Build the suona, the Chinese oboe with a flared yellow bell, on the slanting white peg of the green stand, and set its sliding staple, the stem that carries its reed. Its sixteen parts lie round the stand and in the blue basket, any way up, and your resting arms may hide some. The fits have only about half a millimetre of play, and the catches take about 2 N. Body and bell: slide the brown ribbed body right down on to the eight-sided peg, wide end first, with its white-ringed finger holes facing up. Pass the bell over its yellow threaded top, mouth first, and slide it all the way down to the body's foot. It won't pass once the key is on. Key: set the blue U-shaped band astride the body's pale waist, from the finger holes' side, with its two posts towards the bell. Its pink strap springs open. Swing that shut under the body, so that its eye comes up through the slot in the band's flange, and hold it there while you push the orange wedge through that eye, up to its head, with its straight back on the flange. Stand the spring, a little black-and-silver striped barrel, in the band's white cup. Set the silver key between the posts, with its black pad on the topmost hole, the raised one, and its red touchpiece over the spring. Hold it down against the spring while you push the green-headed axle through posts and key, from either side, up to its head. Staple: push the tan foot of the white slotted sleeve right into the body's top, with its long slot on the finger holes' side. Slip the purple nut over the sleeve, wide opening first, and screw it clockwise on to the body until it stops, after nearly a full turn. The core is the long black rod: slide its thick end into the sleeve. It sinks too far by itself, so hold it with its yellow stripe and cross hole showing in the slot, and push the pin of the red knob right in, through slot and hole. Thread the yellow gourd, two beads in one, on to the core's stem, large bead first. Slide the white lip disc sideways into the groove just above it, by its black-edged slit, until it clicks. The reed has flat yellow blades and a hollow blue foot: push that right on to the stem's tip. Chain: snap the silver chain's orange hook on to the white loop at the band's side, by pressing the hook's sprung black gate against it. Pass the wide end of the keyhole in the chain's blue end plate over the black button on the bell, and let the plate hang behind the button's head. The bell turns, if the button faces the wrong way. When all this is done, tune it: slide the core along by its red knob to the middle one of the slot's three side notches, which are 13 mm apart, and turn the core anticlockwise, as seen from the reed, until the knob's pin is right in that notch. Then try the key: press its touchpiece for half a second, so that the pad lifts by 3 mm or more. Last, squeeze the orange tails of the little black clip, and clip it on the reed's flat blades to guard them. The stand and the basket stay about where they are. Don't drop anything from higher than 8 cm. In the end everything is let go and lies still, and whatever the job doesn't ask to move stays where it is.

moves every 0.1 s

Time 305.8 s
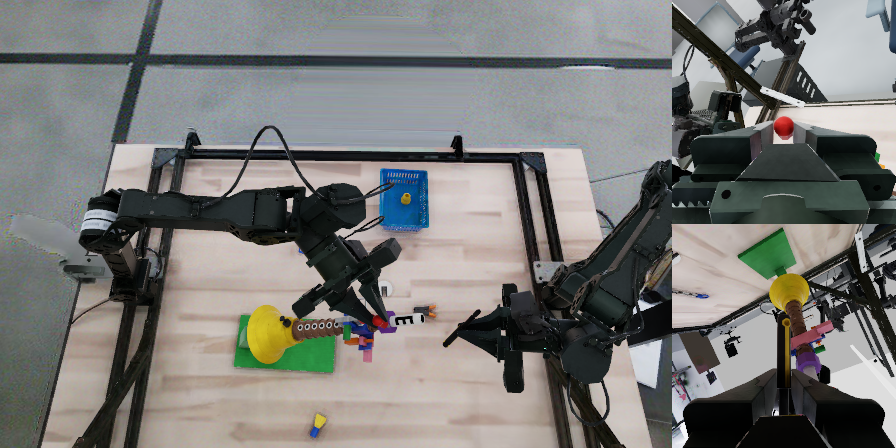C566 R553708292405529514475460412011 L519681289561538431426558466016

R499489500506496507490 L506497508493497503490
R499487500509495509490 L507497510492497504490
R499487500509496508490 L507497510492497504490
R499486500509496508490 L507498508494498502490
R498484501510495510490 L507502505495499502490
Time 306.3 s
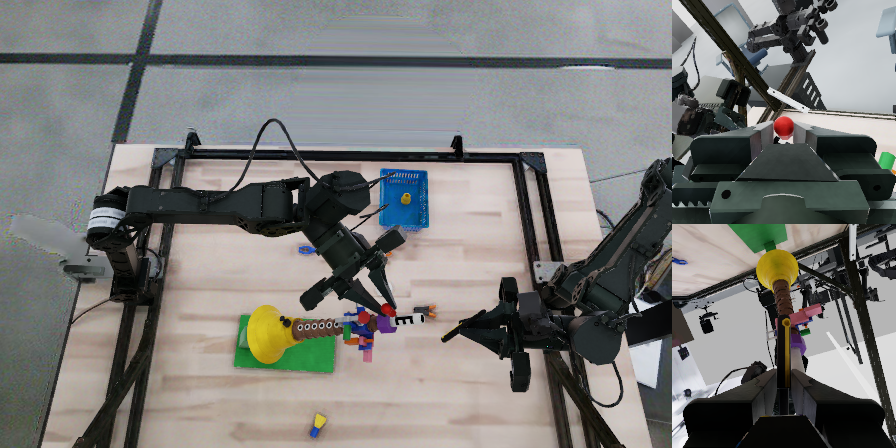C566 R552702292401514509487471405011 L523679293563532429425548455016

R499487500509495508490 L505502504496499502490
R499489499508495507490 L506505502
R499487500508495508490 L508510499
R499487500509496509490 L508511499
R499486499510495510490 L504506500
